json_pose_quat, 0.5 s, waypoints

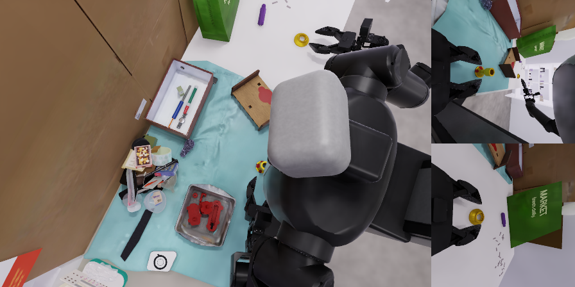R 73 -623 57, 92 -7 -38, -8 -100 0, 62. L 48 39 71, 16 -90 -40, -98 -18 0, 43. Camera 199 141 1059, 7 -16 -98, -91 -41 0
{"right": {"position": [0.073, -0.623, 0.057], "rotation": [0.020, 0.830, -0.033, 0.557], "gripper": 0.062}, "left": {"position": [0.048, 0.039, 0.071], "rotation": [0.354, 0.641, -0.535, 0.421], "gripper": 0.043}}

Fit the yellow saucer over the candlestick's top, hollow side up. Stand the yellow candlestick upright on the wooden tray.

{"right": {"position": [0.072, -0.634, 0.056], "rotation": [0.026, 0.827, -0.039, 0.561]}, "left": {"position": [0.048, 0.039, 0.067], "rotation": [0.355, 0.640, -0.535, 0.421], "gripper": 0.044}}
